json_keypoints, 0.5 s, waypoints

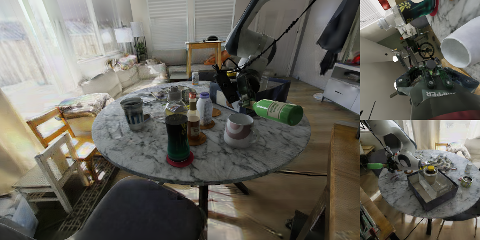R 396 115 150, -35 91 -21, -38 -35 -86, 25. Camera 259 574 352, 59 -65 -47, -76 -65 -5
{"arm": {"points": [438.9, 5.9, 175.2, 404.9, 123.0, 168.8, 388.1, 107.4, 130.3]}}

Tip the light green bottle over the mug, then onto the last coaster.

{"arm": {"points": [468.4, -18.5, 237.5, 430.5, 87.7, 195.2, 430.9, 78.6, 177.0]}}
